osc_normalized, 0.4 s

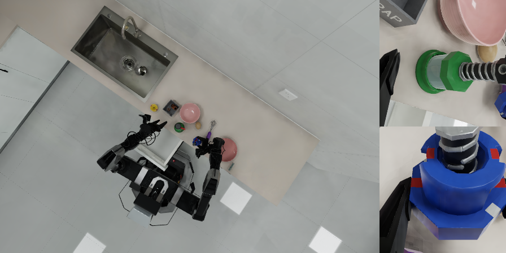R 435 -85 62, 5 80 -60, 73 39 57, 58. L 431 190 157, 78 -30 -55, 20 -72 67, 74. Camera 422 -28 1478, 5 3 -100, 49 -87 0

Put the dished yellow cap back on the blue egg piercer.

[0.000, 0.000, 0.000, 0.000, 0.000, 0.000, 0.63, 0.150, 0.423, -0.280, 0.673, -0.060, -0.274, -0.58]
